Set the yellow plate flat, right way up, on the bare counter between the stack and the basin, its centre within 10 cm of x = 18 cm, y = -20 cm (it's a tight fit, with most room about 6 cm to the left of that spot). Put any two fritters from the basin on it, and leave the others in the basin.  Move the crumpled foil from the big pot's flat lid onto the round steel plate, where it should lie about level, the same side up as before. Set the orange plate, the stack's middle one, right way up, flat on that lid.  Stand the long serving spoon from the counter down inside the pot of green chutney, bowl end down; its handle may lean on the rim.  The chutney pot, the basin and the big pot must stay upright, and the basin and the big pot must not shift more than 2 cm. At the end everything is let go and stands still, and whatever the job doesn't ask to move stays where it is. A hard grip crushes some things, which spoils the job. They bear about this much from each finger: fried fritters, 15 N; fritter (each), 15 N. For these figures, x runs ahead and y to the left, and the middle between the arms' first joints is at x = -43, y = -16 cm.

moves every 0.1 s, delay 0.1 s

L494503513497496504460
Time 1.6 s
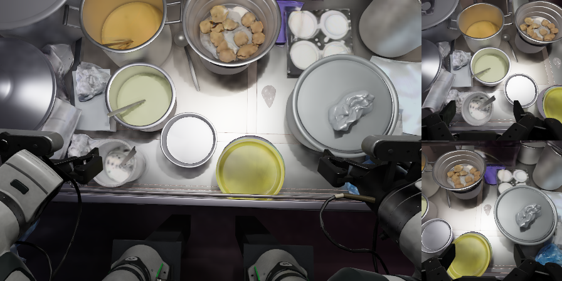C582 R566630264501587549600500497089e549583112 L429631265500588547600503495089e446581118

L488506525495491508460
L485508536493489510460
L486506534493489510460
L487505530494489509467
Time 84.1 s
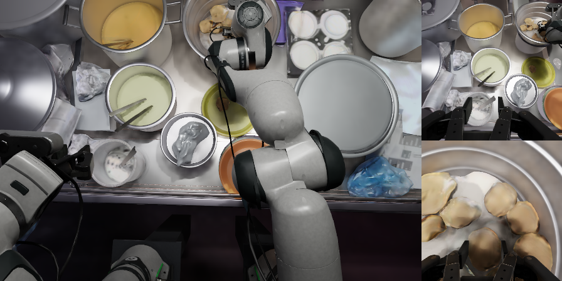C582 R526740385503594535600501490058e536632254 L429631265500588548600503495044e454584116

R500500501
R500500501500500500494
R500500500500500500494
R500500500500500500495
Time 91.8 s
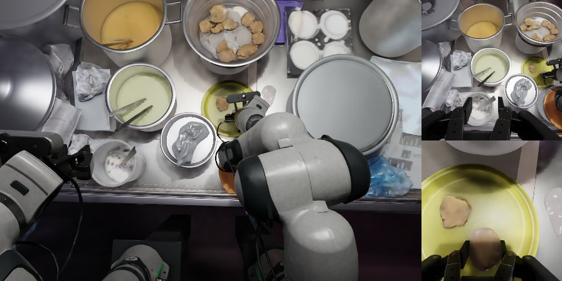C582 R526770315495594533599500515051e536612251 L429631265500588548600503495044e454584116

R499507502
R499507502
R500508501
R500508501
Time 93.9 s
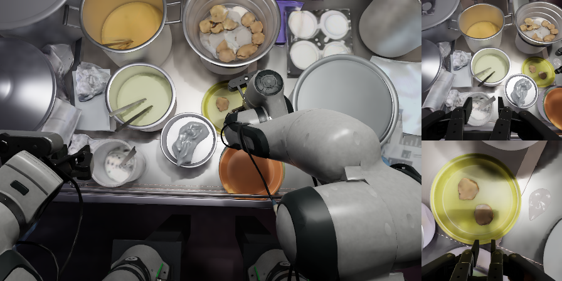C582 R533737308500600498592501540022e549584236 L429631265500588548600503495044e454584116

R513492491486490504500
R508497492486490505500
R505500494486490507500
R508502493486490507500
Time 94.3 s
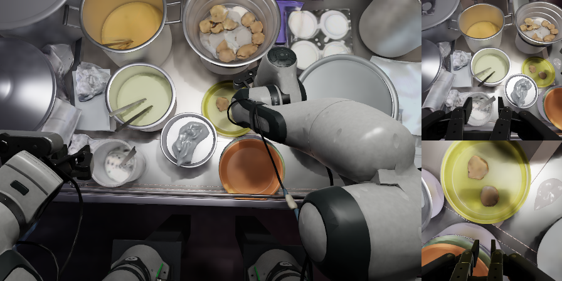C582 R538735304495597477584517552022e555586237 L429631265500588548600503495044e454584116

R510501493486490507500
R510500493486490506500
R508501494487491508500
R508501495488492510500
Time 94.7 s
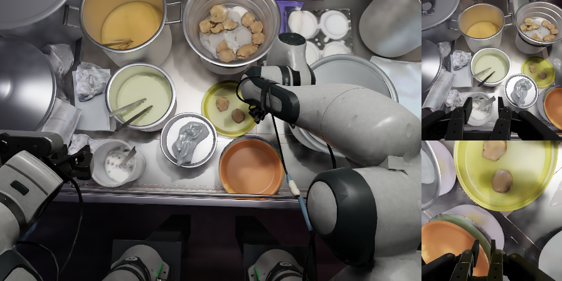C582 R541735300490590457572536559022e561593242 L429631265500588548600503495044e454584116

R510502494488492511500
R511501494488492512500
R507502495489492512500
R507503496489493512500
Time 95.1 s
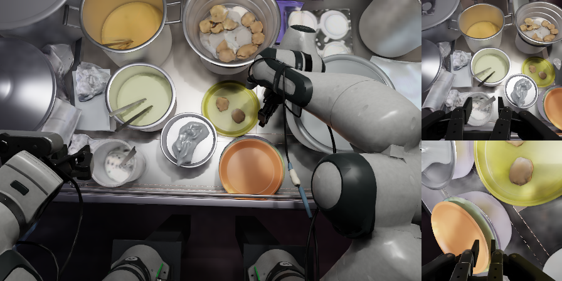C582 R545736297481578441557558559022e566605247 L429631265500588548600503495044e454584116

R506504494489493512500
R506506493489493512500
R502509491490493511500
R499511492492494510500
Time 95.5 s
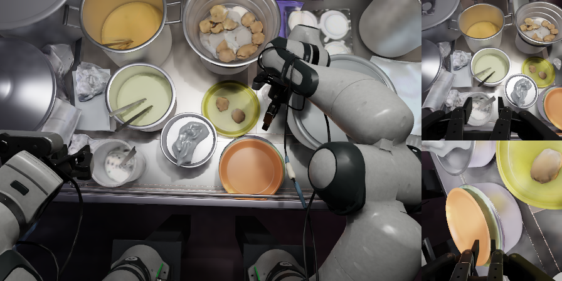C582 R547739293475562426536577552022e569620251 L429631265500588548600503495044e454584116

R498510493494496508500
R500508495496497506500
R500505496497497504500
R499505496497498504500
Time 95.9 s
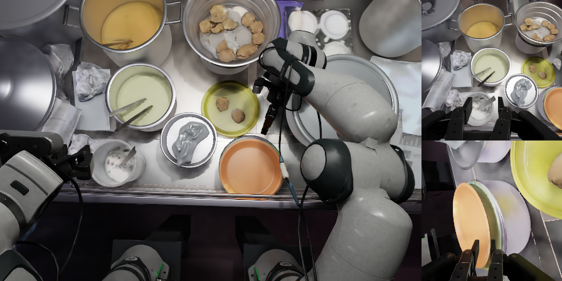C582 R546742290473556422527583549022e569629253 L429631265500588548600503495044e454584116

R500505496497498504500
R500506496497498504500
R500506496497498503500
R500504498498498502500
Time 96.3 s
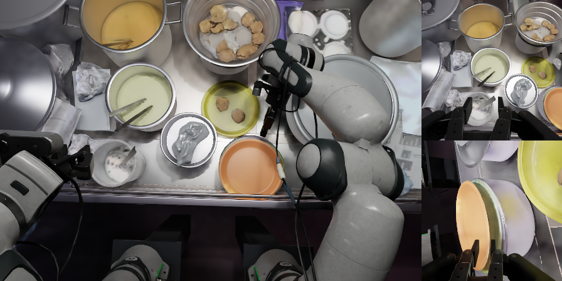C582 R545744288472550418521586546022e568634253 L429631265500588548600503495044e454584116

R501502500
hold
hold
hold
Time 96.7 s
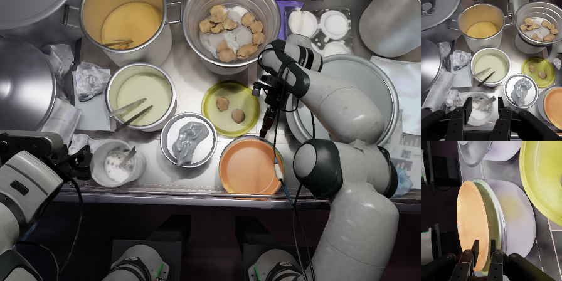C582 R545744288472550418519587546022e568636253 L429631265500588548600503495044e454584116

hold
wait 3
R498504494
R496508488499500500500
R496509486
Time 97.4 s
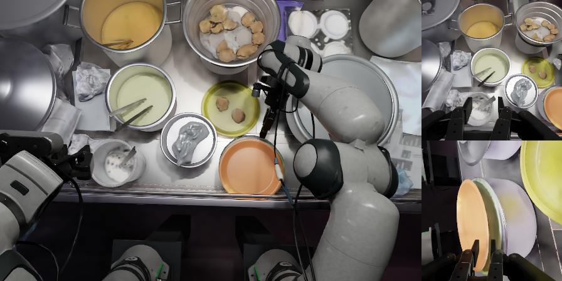C582 R545746286473549417519587545022e568636253 L429631265500588548600503495044e454584116

R496507488
R497504490
R496504490
R496505490
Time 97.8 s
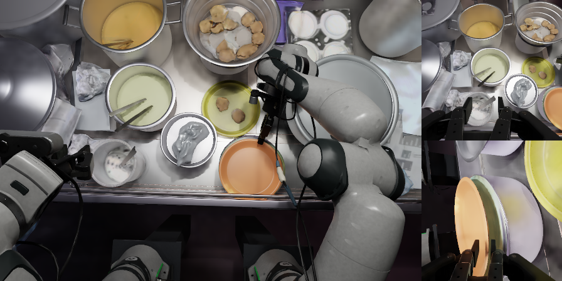C582 R543748281473549417519587545022e569633253 L429631265500588548600503495044e454584116

R497506491
R498503495
hold
R500498501500500500478
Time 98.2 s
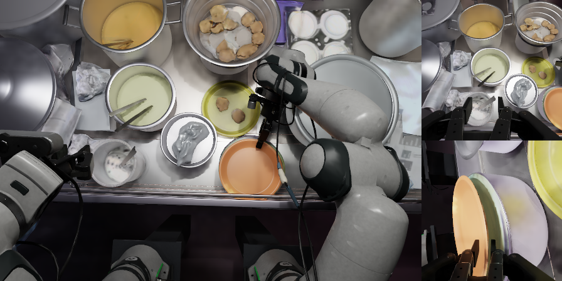C582 R542749279473549417519587545021e570632253 L429631265500588548600503495044e454584116

R500499500499500500478
R500500500499501500482
R500501501500501500492
hold
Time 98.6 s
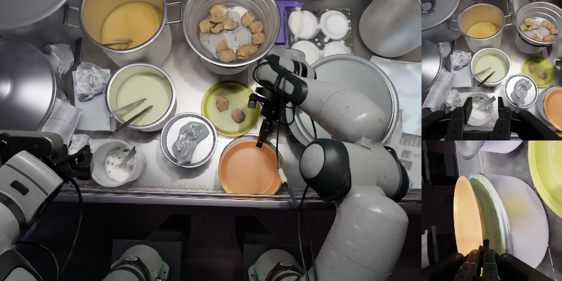C582 R543749279472549417520587545003e570632253 L429631265500588548600503495044e454584116

hold
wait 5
R500491500
R500483500
R500469499
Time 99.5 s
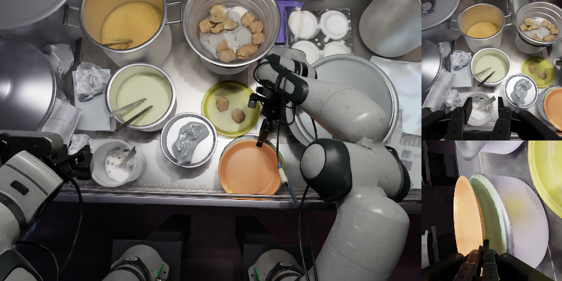C582 R542747279472549417520587545003e570628252 L429631265500588548600503495044e454584116

R500462498
R500476498
R499493499
R499505498
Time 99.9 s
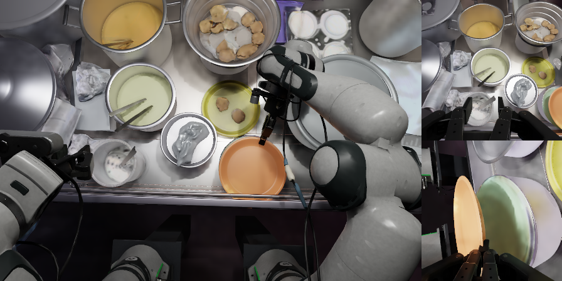C582 R542737278472549417520587545003e570620251 L429631265500588548600503495044e454584116

R500503500
R501498502
R500498499
hold
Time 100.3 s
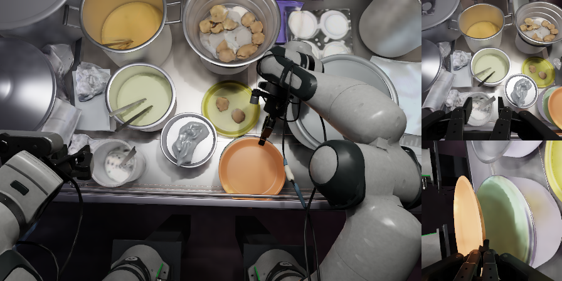C582 R542737279472549417520587545003e571621251 L429631265500588548600503495044e454584116

hold
hold
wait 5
R508489511502492501498
R515477521504484501498
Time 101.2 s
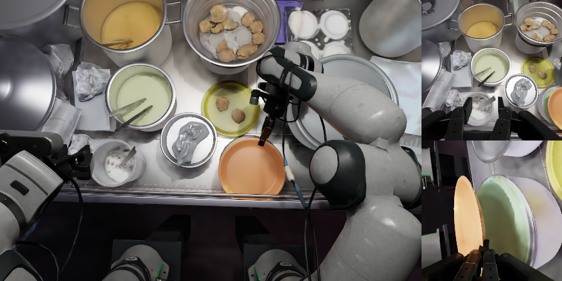C582 R544737280475550417517587547003e569621251 L429631265500588548600503495044e454584116

R518468527505480499498
R516471525505481499498
R520476522505481500498
R522477523504482500498
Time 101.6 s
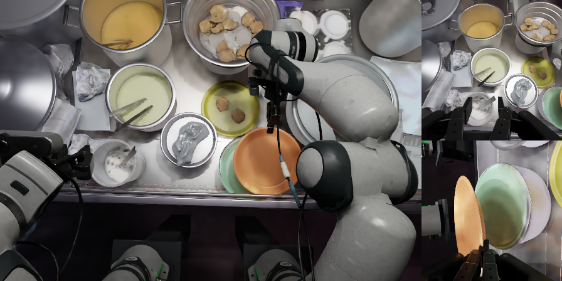C582 R551725291499557418502582557003e563618252 L429631265500588548600503495044e454584116

R520479521503481500498
R517483519502481500498
R517488516501481500498
R519488516501481500498
